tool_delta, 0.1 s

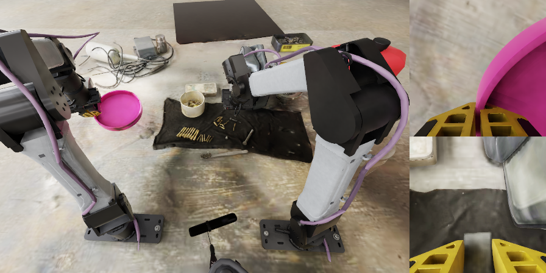R 103 485 536, 0 78 62, 100 -1 0, 22. L -386 457 460, -8 98 19, 93 1 38, 2. Camera 553, -1 79 61, 100 1 0

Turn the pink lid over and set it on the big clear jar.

R499567442491496517496 L513505472495526506498
